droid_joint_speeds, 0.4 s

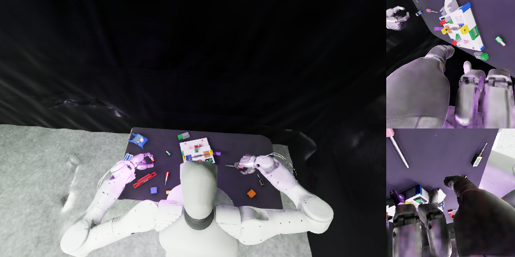R joints 144 -79 -68 110 -114 1 31, 346 -272 168, -11 14 -98, -77 -64 0, 21, tips -38 -80 198, -34 -106 195, -18 -75 99, 1 -78 91, 19 -87 80. L joints 106 -117 -19 130 -61 19 -14, 322 297 246, 12 -70 -71, 88 41 -26, 31, tips -44 76 197, -42 115 198, -17 75 101, 3 76 93, 21 82 84. Camera -86 36 1324, 53 2 -85, 8 -100 2

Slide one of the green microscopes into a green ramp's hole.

[0.00, 0.00, 0.00, 0.00, 0.00, 0.00, 0.00, 0.75, 0.000, 0.000, 0.000, 0.000, 0.000, 0.000, 0.000, 0.000, 0.000, 0.000, 0.000, 0.000, 0.000, 0.000, 0.000, -0.14, -0.09, 0.05, -0.01, -0.05, -0.08, 0.02, 0.65, 0.000, 0.000, 0.000, 0.000, 0.000, 0.000, 0.000, 0.000, 0.000, 0.000, 0.000, 0.000, 0.000, 0.000, 0.000]
